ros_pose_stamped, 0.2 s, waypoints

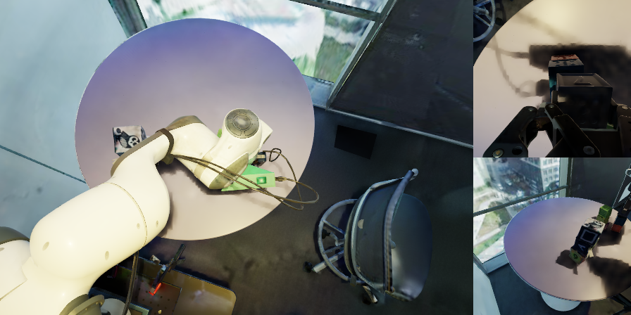R 563 -241 159, 1 0 -100, -36 93 -1, 55. Camera 321 -304 1051, 28 9 -95, 30 -95 0
pose: {position: {x: 0.5627, y: -0.2411, z: 0.1593}, orientation: {x: -0.182, y: 0.983, z: -0.003, w: 0.005}}
gripper: {position: 0.0547}

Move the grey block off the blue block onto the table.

pose: {position: {x: 0.5465, y: -0.1928, z: 0.1691}, orientation: {x: -0.137, y: 0.991, z: -0.001, w: -0.003}}
gripper: {position: 0.0152}
